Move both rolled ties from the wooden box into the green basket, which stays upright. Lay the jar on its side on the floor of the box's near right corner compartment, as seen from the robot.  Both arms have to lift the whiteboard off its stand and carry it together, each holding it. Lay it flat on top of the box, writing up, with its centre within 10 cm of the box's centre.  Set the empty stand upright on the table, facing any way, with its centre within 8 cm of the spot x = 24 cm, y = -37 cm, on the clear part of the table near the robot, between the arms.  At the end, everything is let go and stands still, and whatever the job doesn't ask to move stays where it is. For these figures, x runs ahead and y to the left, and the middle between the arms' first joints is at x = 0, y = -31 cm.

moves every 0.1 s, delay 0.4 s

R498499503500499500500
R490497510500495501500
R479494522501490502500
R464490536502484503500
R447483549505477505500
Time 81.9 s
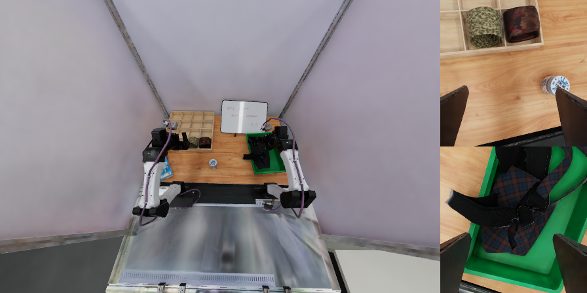C559 R572686360483577562593491537090 L440666355527558577596480482090

R431480558508472507500
R417482563510467509500
R403487563510464510500
R391493559510462512500
R381499551510461513500
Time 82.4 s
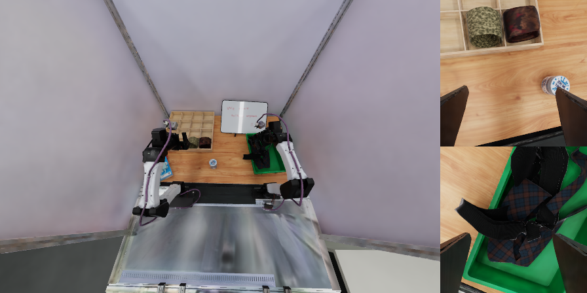C559 R563688369474580555587495549090 L440666355527558577596480482090

R376506539510461514500
R375511527509462515500
R378515515509463515500
R386516505508465515500
R398516496508469515500
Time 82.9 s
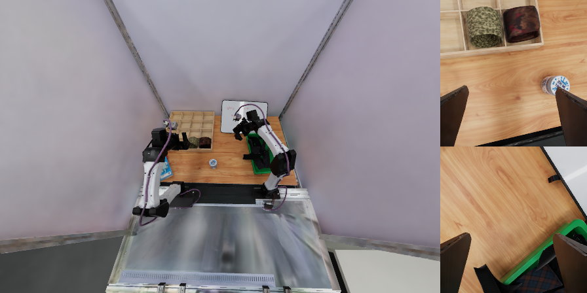C559 R526692389447575539560500580090 L440666355527558577596480482090

R413512491507473514500
R431505490506478513500
R451495494506484512500
R470487499506489510500
R482483501505493509500
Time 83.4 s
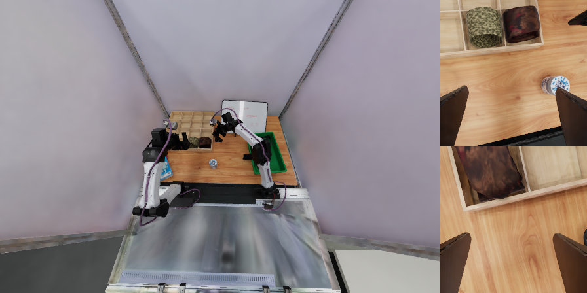C559 R485707392428568515523504597090 L440666355527558577596480482090

R487481503505495508500
R488484503504495507500
R490485503504496506500
R490485503504496506500
R491486503503496506500
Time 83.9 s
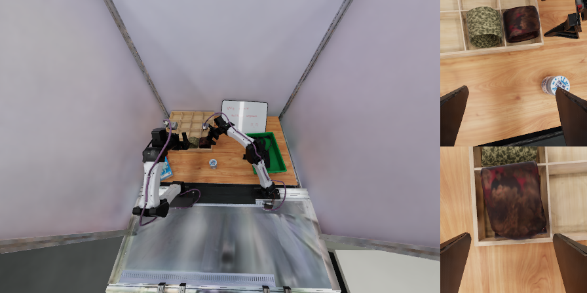C559 R472712389423564506510503599090 L440666355527558577596480482090

R491486503503496506500
R491486503503496506500
R490487502503496506500
R490487502503496506500
R492489502503497505500
R493491502503497504500
R494491502503497504500
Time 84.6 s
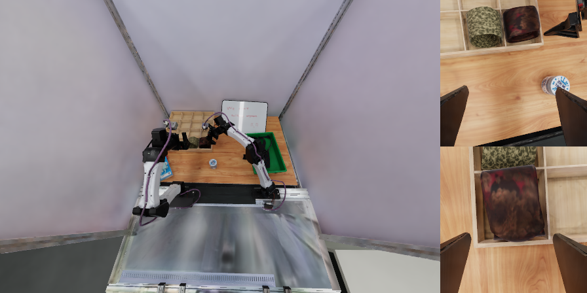C559 R472711389422563506509502600090 L440666355527558577596480482090

R494492502502497504500
R494492502502498504500
R494492502502498504500
R494492502502498504500
R495492502502498503500
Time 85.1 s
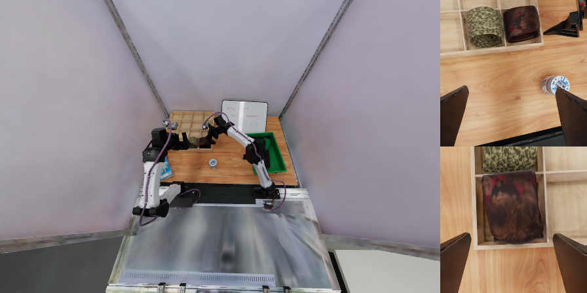C559 R471710389422562505508502600090 L440666355527558577596480482090

R495492501502498503500
R494492501502498503500
R495493502502498503500
R495493502502498503500
R496493502502498503500
R495493502502498503500
R495493502502498503500
R490501501502495506500
R485509502502493508500
R480518501502492509500
R479526500500492508500
R482526498500493506500
R483522497500494505500
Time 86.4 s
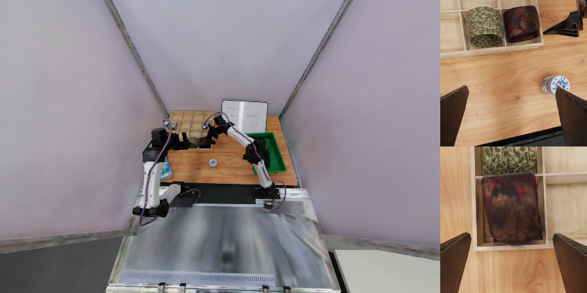C559 R470709390420559505506500600090 L440666355527558577596480482090

R484515496501495504500
R484511495501496504500
R486510494501496503500
R487510495500497503500
R489511495499498502500
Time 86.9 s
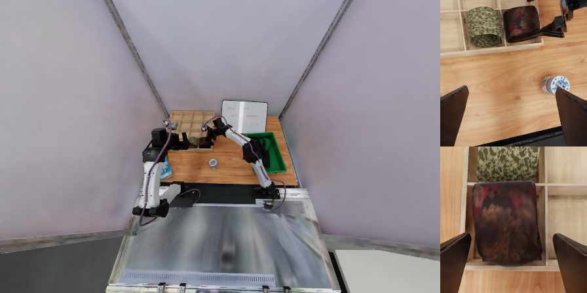C559 R466717391417556502502501600090 L440666355527558577596480482090

R490512495499498502500
R490512495
R491509495
R493508495
R495506495
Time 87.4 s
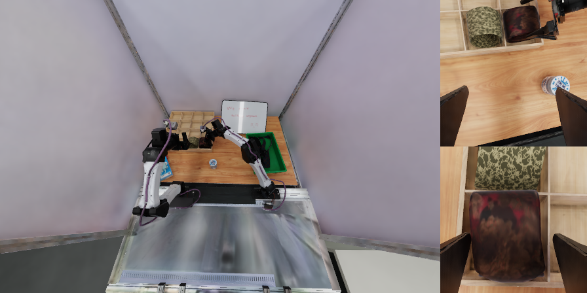C559 R462721391416554501500499600090 L440666355527558577596480482090

R495504496
R496504496
R496504495
R496504495
R496504495
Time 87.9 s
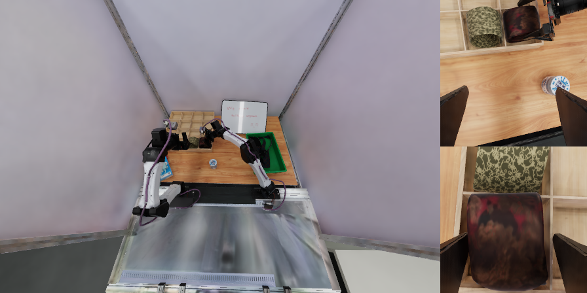C559 R461722391416554501500498600090 L440666355527558577596480482090

R496504495
R496504495
R496504495
R497504495
R499504497
R500503498
R500502499
hold
R501502499
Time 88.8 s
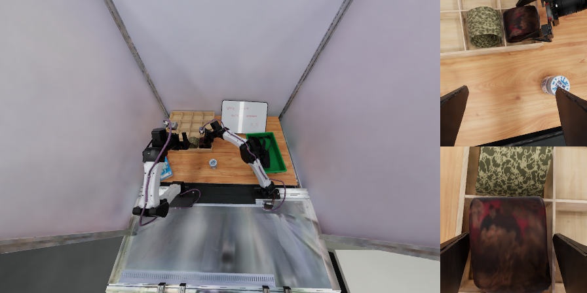C559 R460722390415553500499499600090 L440666355527558577596480482090

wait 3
R501501499499500500460
R500501499499500500460
R500500500500500500460
R500500500500500500460
R500500500500500500460
R500500500500500500460
R501486500500500502490
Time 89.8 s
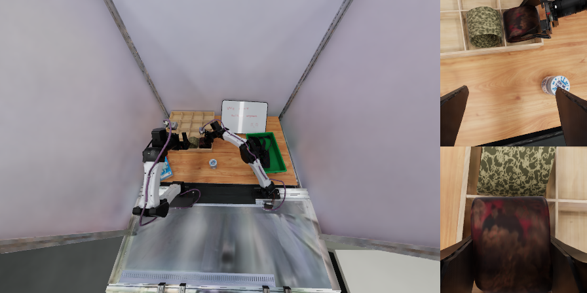C559 R460723390415553499499500600067 L440666355527558577596480482090

R501471500500500503490
R501452499500500505490
R501432499500500507490
R504417499501501509490
R504422500503501509490
R508418498503502508490
R523427496503506506490
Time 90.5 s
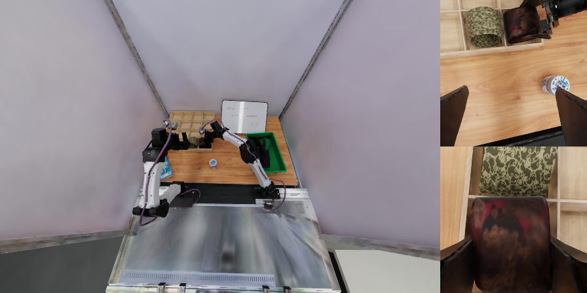C559 R460722389415553498499502600067 L440666355527558577596480482090

R536434495502511503490
R541443495503512502490
R544451499505515501490
R544462504506517500490
R549474502505519498490
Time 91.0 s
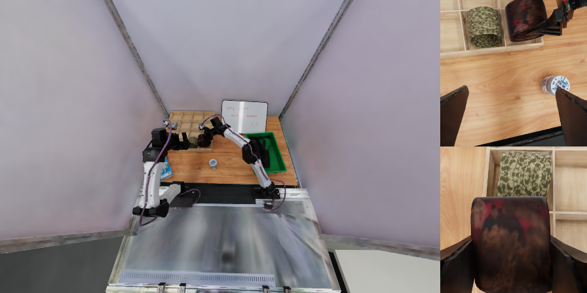C559 R461709387413550498500505600067 L440666355527558577596480482090

R538476506506516499490
R539473508507517499490
R540470508508517499490
R548474504506519497490
R540473506507516498490
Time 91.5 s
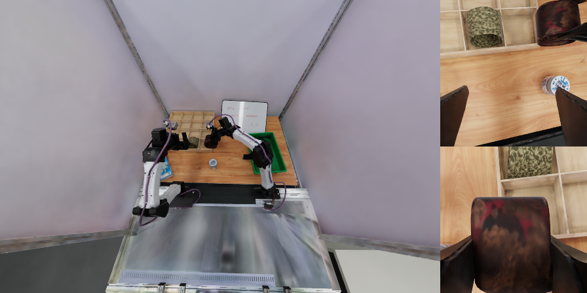C559 R479703380416554508516510598067 L440666355527558577596480482090

R541472507507517498490
R543476505506518497490
R551482501505519496490
R542480504505517497490
R544479504505517496490
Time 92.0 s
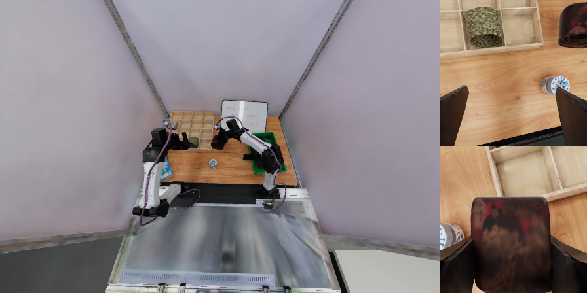C559 R491700379421557521531508595067 L440666355527558577596480482090

R545481502505517496490
R553487497503519494490
R546488498502517495490
R546485498503517494490
R547487497502517494490
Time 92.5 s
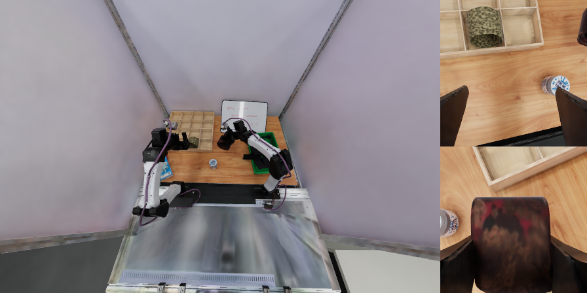C559 R503698377427560532544507590067 L440666355527558577596480482090

R555492493501519493490
R547491495501517494490
R547491494501517494490
R547492493500516494490
R555495490499518494490
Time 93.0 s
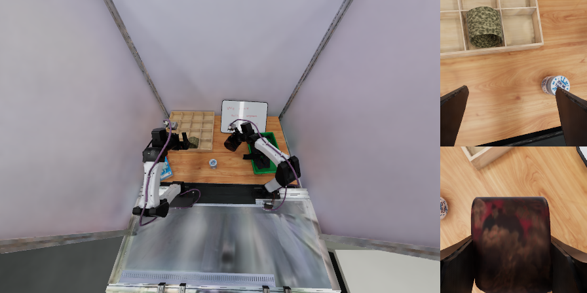C559 R517698374436564542558505581067 L440666355527558577596480482090

R547494492499516494490
R546494489499516495490
R546495487498515495490
R553498484497517495490
R546497487498515495490
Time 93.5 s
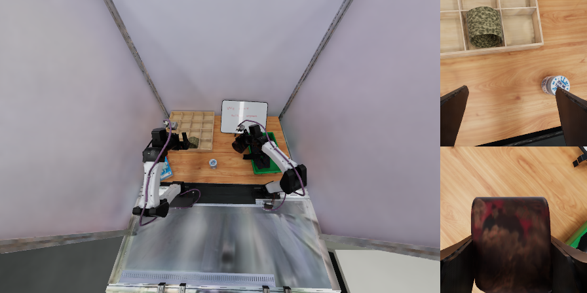C559 R534697371448569551572504569067 L440666355527558577596480482090

R544497486498515495490
R544498484497515495490
R552500482496517494490
R545499484497514495490
R544498483497514494490
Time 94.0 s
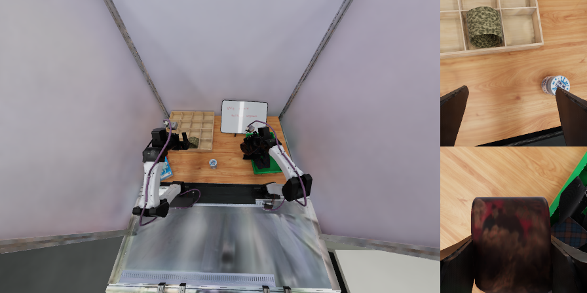C559 R546697367456571555581504558067 L440666355527558577596480482090

R544500481496513494490
R551501479496515494490
R543500482497512494490
R542500480496511494490
R541500480496510494490
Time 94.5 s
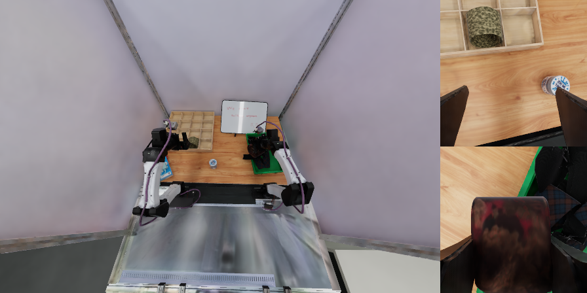C559 R560697363467575558589506544067 L440666355527558577596480482090

R547501477495512494490
R539499480497510494490
R536498479496509495490
R537498479496509495490
R544499477495511495490
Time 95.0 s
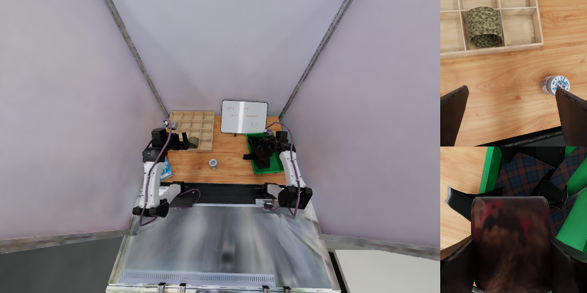C559 R578699358481579558597505525067 L440666355527558577596480482090

R537497481496509495490
R533501482496507495490
R533505483496507495490
R532506485497506496490
R527519487497505496490
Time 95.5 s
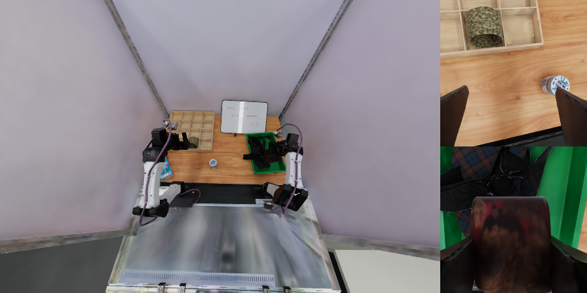C559 R591700352491582556599504510067 L440666355527558577596480482090

R516530490497501497490
R509529494498499498490
R510524499500499497490
R511518504503500496490
R510518504503499496490
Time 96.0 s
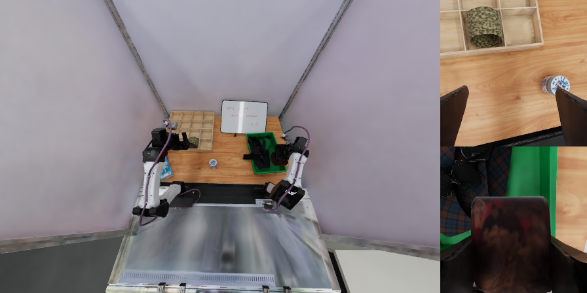C559 R602704348499585553600502500067 L440666355527558577596480482090

R509516503503499496490
R509511503503500496490
R509505504503500496490
R508503503502500496490
R508503502502500497490
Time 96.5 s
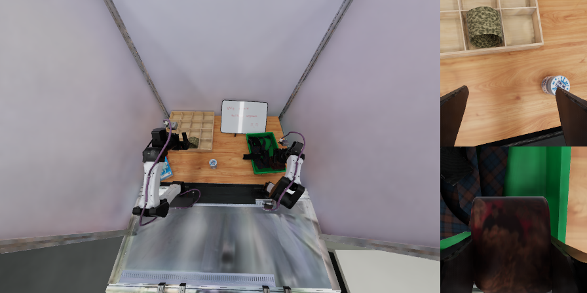C559 R602716346498586551600503500067 L440666355527558577596480482090

R507506500
R506508499
R506508500
R506505500501499497490
R507502501501499497490
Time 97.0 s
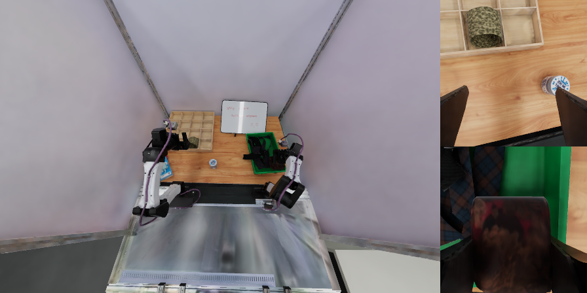C559 R603719347499585552600502500067 L440666355527558577596480482090

R506500500
R506501499
R505501499
R505501499
R505500498
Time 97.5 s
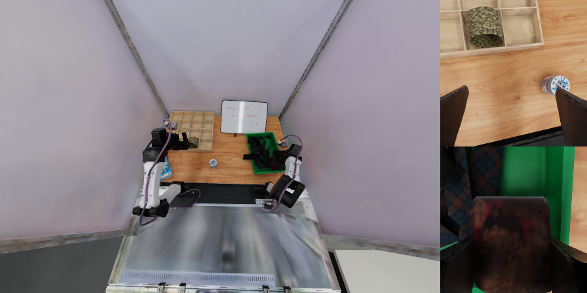C559 R603722347499585553600501500067 L440666355527558577596480482090

R505501498
R505501498
R505501498
R505501498
R505500498
R504500498
R503500498
R502500499
R502500499
R502500499
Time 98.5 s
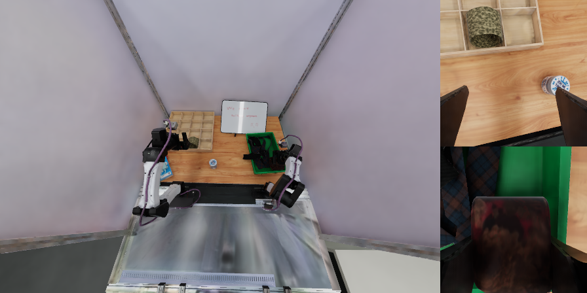C559 R604722347499585553600501501067 L440666355527558577596480482090

R502500499
R502500498
R501500498
R501500499
hold
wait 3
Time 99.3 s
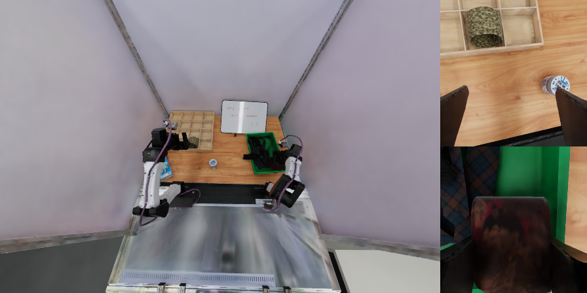C559 R604722347499585553600500501067 L440666355527558577596480482090

hold
R501500499499501499516
R501500499499501499516
R501500499499501499515
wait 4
R500486498
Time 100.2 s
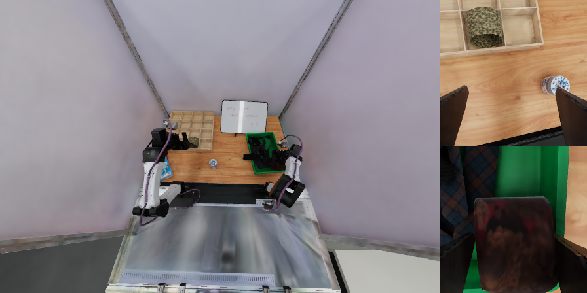C559 R605722347500585553600499501082 L440666355527558577596480482090

R499473498
R496459498501499501500
R493447501
R492454500
R479463502502495503500
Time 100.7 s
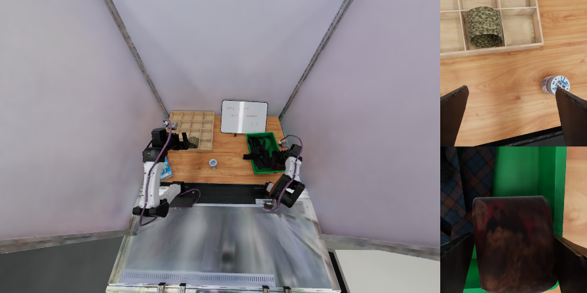C559 R605722346501585552600499500082 L440666355527558577596480482090

R467471505502492505500
R467477505502492505500
R463479511505491505500
R461481514507491505500
R455483519509489506500
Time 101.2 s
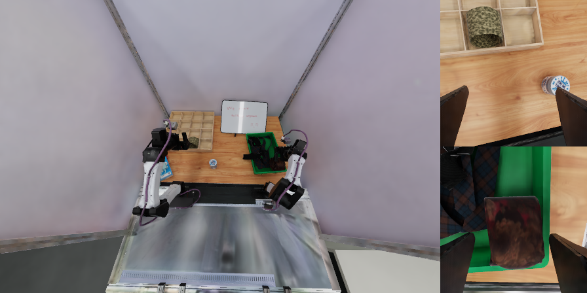C559 R604709348501584554600498502082 L440666355527558577596480482090

R452483522510488506500 L503503502500502500500
R453483524511489506500 L506507504501505500500
R453484525511489507500 L509510506501507500500
R453485525511489507500 L512513509501510500500
R454487525511489507500 L515512510503512500500
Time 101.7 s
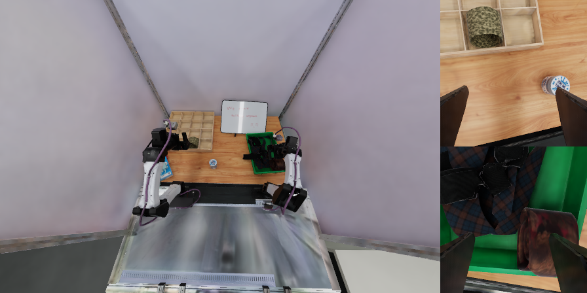C559 R589705351490583554599502516082 L440666355527558577596480482090

R453488525510488507500 L518512512504514500500
R453490525509488507500 L520514511504515500500
R453491525509488508500 L521514511505516500500
R452489526509488508500 L521514511505516500500
R452487526510488508500 L521514510505517500500
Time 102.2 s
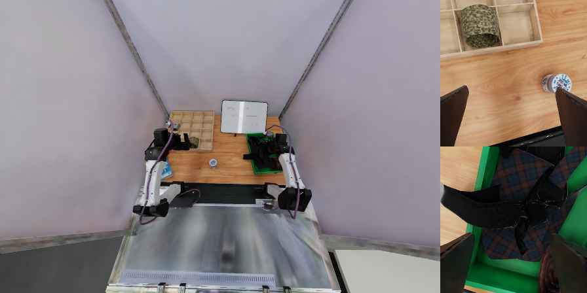C559 R571701360475576560594504534082 L442672357532559574595480475090

R450486527510487508500 L522513509506517500500
R450483527511487508500 L522514508506517500500
R449480529512487508500 L522514507506517499500
R449475530513486509500 L522514506506517499500
R448471532514486509500 L521514506506516499500
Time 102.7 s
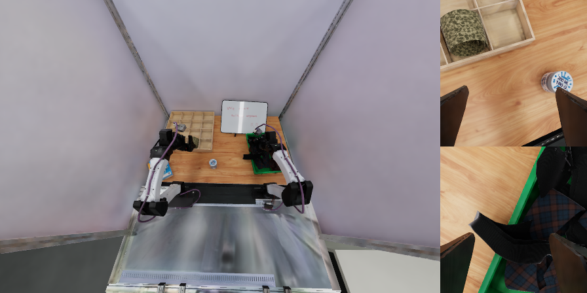C559 R556702366464572559588506547082 L447678360542558570590481462090

R447471531514486510500 L522515503506517499500
R446471530514485510500 L522514502507517498500
R446472528513485510500 L522515501507517498500
R446472528513485509500 L522515500507517498500
R446471528514485509500 L522514499507517498500
